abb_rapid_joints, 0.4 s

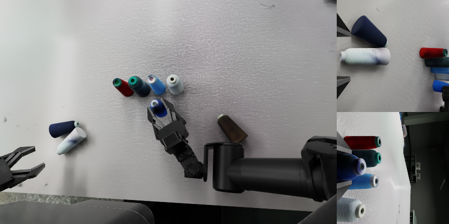R joints 151 -130 -72 -105 -24 -35 -56, 263 -58 93, 84 52 -15, 53 -85 -2, 39. L joints 82 31 34 -123 13 -12 -41, 103 336 95, 46 -56 -69, -77 -64 0, 59. Camera 150 -199 698, 16 17 -97, 1 -98 -17
T_ROB_R: MoveAbsJ [150.6,-130.1,-71.9,-105.0,-23.6,-35.0,-55.9], vmax, fine, tool0;
T_ROB_R: g_MoveTo 39.5;
T_ROB_L: MoveAbsJ [82.2,31.4,34.3,-122.8,13.1,-11.9,-41.3], vmax, fine, tool0;
T_ROB_L: g_MoveTo 59.4;

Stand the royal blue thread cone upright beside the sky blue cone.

T_ROB_R: MoveAbsJ [150.6,-132.0,-72.5,-101.9,-24.1,-35.9,-55.0], vmax, fine, tool0;
T_ROB_R: g_MoveTo 0.0;
T_ROB_L: MoveAbsJ [81.9,31.7,34.0,-123.3,12.6,-10.5,-40.8], vmax, fine, tool0;
T_ROB_L: g_MoveTo 60.4;
